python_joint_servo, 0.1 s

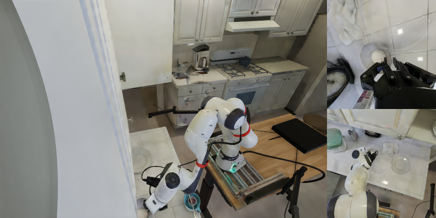R joints 9 26 3 -120 -35 159 -27, 625 131 53, 30 -11 -95, -89 32 -32, 29. Camera 693 495 1043, -29 -74 -60, -93 36 0
arm.servo_j([0.155, 0.457, 0.056, -2.100, -0.615, 2.780, -0.470])
arm.gripper.move(0.029)

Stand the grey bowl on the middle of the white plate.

arm.servo_j([0.153, 0.465, 0.058, -2.091, -0.611, 2.780, -0.474])
arm.gripper.move(0.001)
